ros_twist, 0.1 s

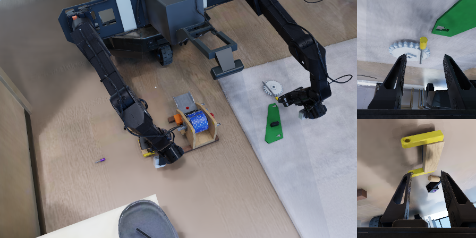R 284 -248 66, -39 -24 -89, -4 -96 28, 39. L 313 401 69, -51 0 -86, 9 -99 -6, 45. Camera 806 -337 1129, -47 20 -86, 39 92 0

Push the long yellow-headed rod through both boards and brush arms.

right_twist: {linear: {x: 0.001, y: -0.039, z: -0.012}, angular: {x: 0.67, y: -0.09, z: 0.06}}
right_gripper: {position: 0.038}
left_twist: {linear: {x: 0.000, y: 0.000, z: 0.000}, angular: {x: 0.00, y: 0.00, z: 0.00}}
left_gripper: {position: 0.045}
